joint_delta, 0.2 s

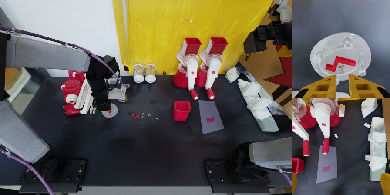R joints -14 78 97 -84 -5 -10, 276 -360 298, 43 -1 -90, -3 -100 0, 93. L joints -28 99 59 -52 0 52, 250 177 33, -2 0 -100, -98 -17 2, 10. Camera -88 1 526, 63 -1 -78, 0 -100 1

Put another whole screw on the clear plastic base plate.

L446488543451497493508
